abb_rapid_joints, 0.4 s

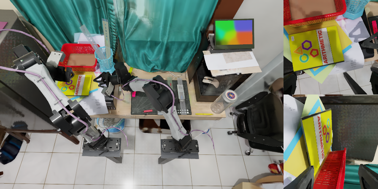R joints 43 130 83 25 -46 -105, 334 265 269, -3 97 -26, 1 26 97, 53. L joints 43 89 100 -81 26 49, 286 390 432, 52 -10 -85, -18 -98 1, 89. Camera -154 3 1081, 46 0 -89, 2 -100 1
T_ROB_R: MoveAbsJ [43.4,129.6,82.6,25.4,-46.1,-105.1], vmax, fine, tool0;
T_ROB_R: g_MoveTo 53.4;
T_ROB_L: MoveAbsJ [43.5,89.2,100.2,-80.7,25.8,48.9], vmax, fine, tool0;
T_ROB_L: g_MoveTo 89.2;

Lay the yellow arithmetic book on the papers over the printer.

Stop;
